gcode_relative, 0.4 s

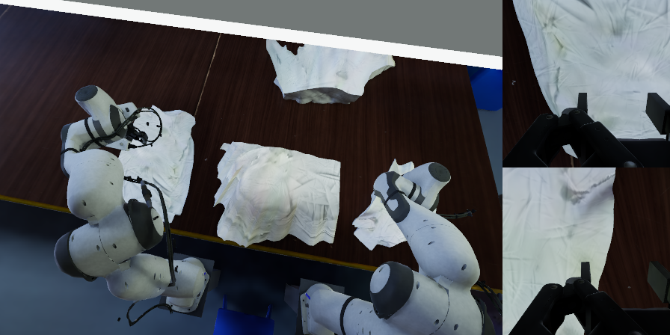R 475 -499 193, 5 0 -100, 34 94 2, 62. L 492 612 305, 7 1 -100, 4 100 1, 62. Camera 82 29 1218, 38 7 -92, 18 -98 0

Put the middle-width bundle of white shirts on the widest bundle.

T1 G91 G1 X-0.1 Y0.0 Z-39.9 A-0.3 B1.0 C-0.4 S61.9
T2 G91 G1 X57.1 Y99.0 Z-35.6 A3.2 B-3.8 C-0.7 S61.8
